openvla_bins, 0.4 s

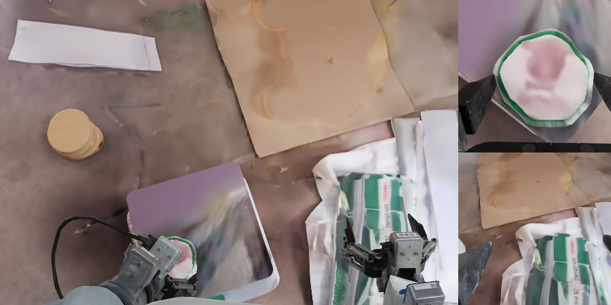R 246 107 971, -5 -62 78, 100 -7 1, 101. L -96 189 1021, 26 -10 96, 82 54 -17, 88. Camera 1192, 0 -30 -96

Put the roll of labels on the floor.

128 128 128 128 128 128 255 128 128 128 128 128 128 171
